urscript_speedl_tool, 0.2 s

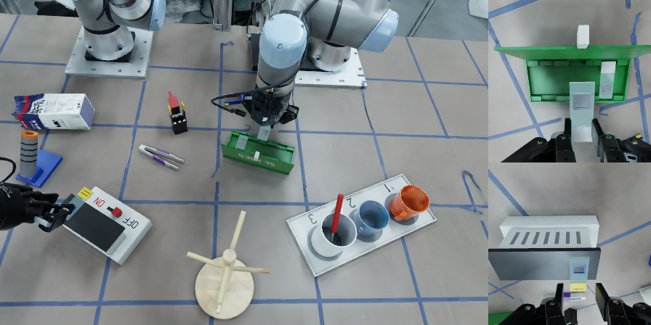R -323 622 252, 26 86 43, -87 1 50, 41. L 111 640 504, 6 98 20, -96 0 28, 25. Camera 772, 7 86 51, 100 -8 0

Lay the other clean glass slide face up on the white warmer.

speedl(in_tool([0.000, 0.000, 0.000, 0.00, 0.00, 0.00]), a=5) # right
rq_move(138) # right
speedl(in_tool([0.000, 0.000, 0.000, 0.00, 0.00, 0.00]), a=5) # left
rq_move(254) # left
